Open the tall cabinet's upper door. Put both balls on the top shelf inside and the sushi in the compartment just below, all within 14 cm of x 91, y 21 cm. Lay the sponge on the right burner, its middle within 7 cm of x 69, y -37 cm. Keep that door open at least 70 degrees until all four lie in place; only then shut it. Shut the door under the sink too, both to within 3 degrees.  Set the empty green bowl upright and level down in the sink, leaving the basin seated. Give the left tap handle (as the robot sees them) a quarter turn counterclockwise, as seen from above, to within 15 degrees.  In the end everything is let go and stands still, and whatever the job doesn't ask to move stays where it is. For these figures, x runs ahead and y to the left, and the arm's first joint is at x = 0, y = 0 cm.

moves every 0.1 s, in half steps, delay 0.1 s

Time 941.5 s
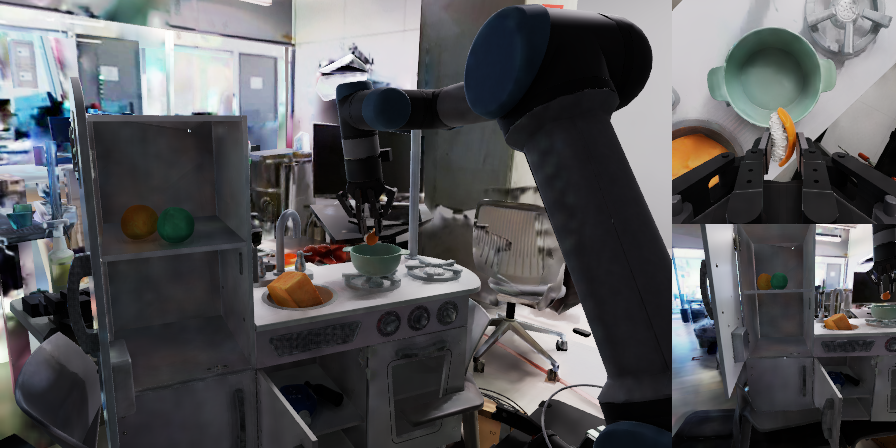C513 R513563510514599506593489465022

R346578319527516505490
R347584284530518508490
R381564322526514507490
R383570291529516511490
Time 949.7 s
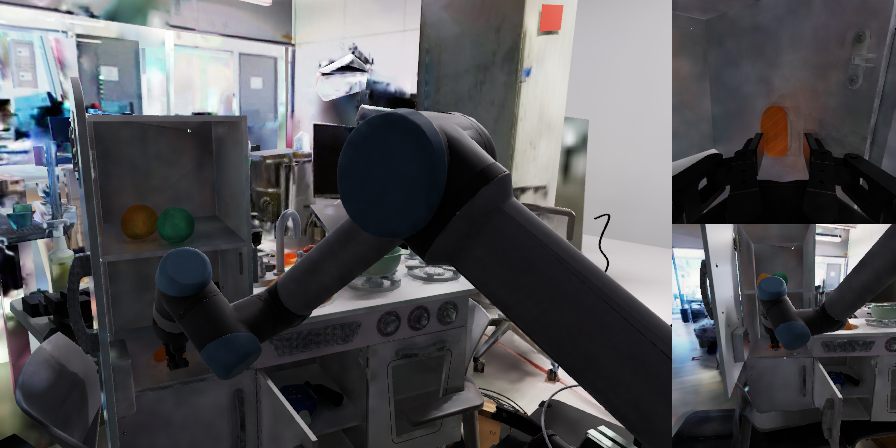C513 R421608470469573560534568435036

R515454462
R511456471
R505464483
R502472491
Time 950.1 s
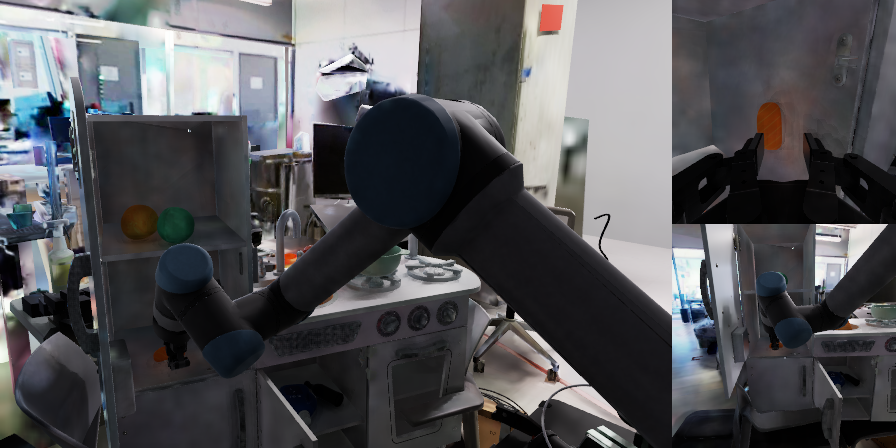C513 R423605466469574560535568435036

R499476496
R500478498
R498482498
R498486498
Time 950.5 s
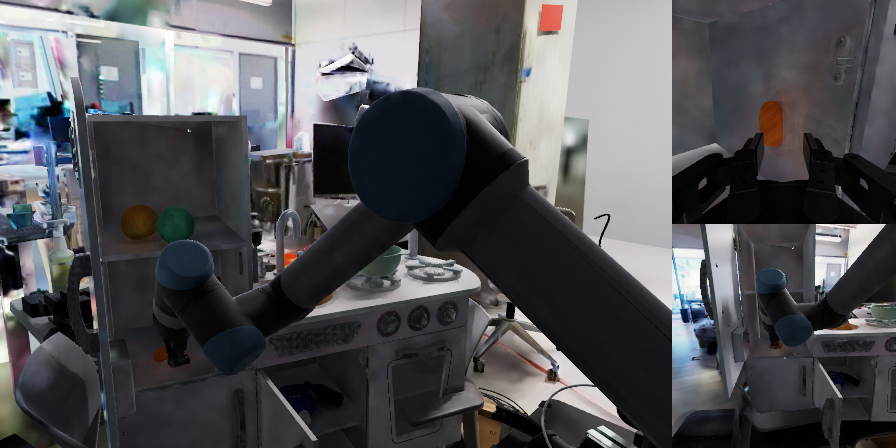C513 R423604465469573560535568435036

R498492500
hold
hold
hold
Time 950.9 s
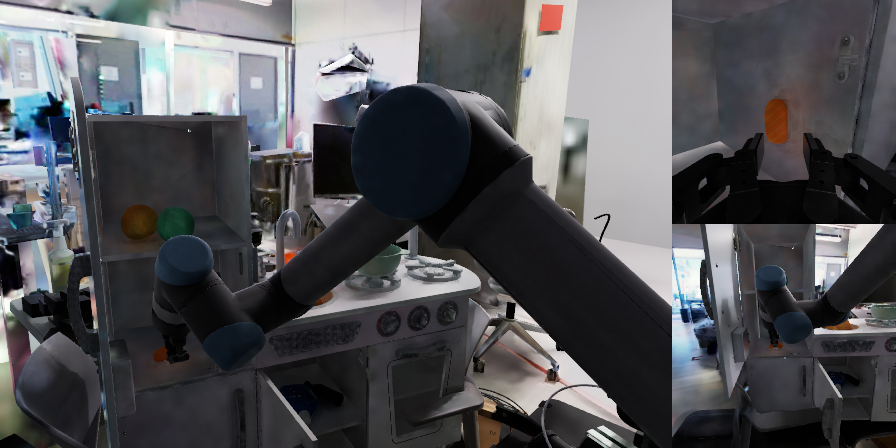C513 R423602465469573560534568435036

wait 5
R500504500
R502504500
R502504500
R502504500
R502504500
R502504500
R502504500
R502504500
R511506492
R517506484
R526504476
R531500471
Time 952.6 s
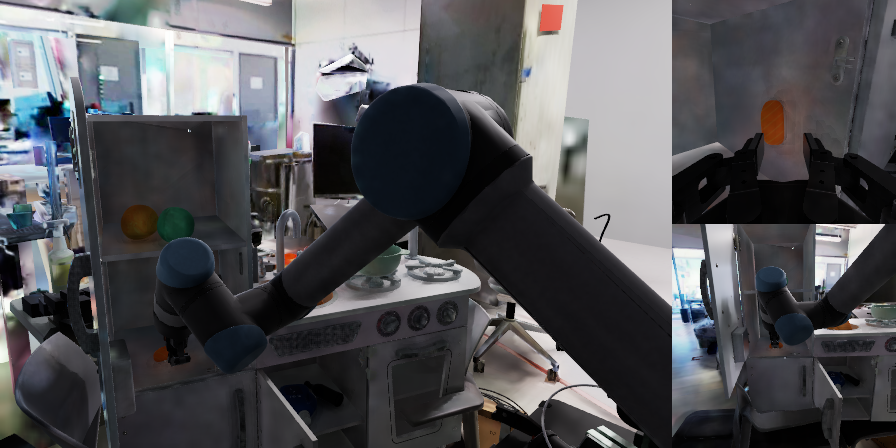C513 R424604464469574560535568435036

R533492469
R532488467
R532486465
R528486468
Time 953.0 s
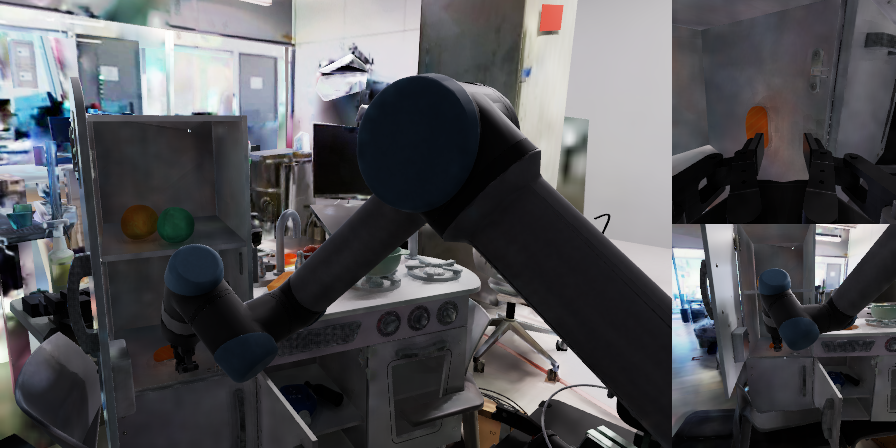C513 R429605461469574560535567435036

R531488469500500500500
R531490471
R533492473500498498500
R535492473499496496500
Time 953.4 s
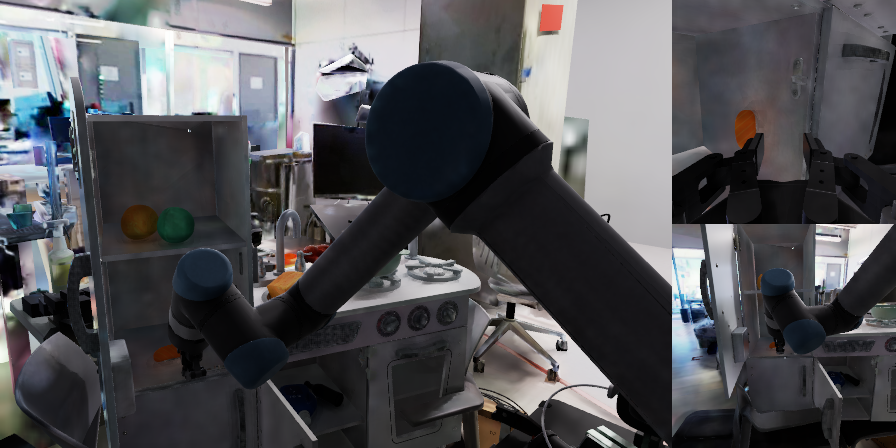C513 R433606457470574560536567435036

R535492473499496496500
R535494473499496494500
R536494475501496494500
R536496477500494492488
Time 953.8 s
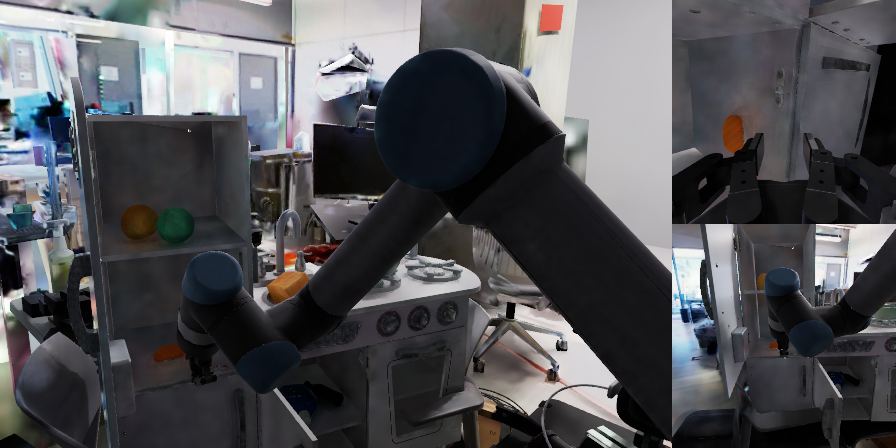C513 R438608454471576558539565435036

R537500480500494490488
R537502482498492488488
R538504484498492488490
R540506486497492486500
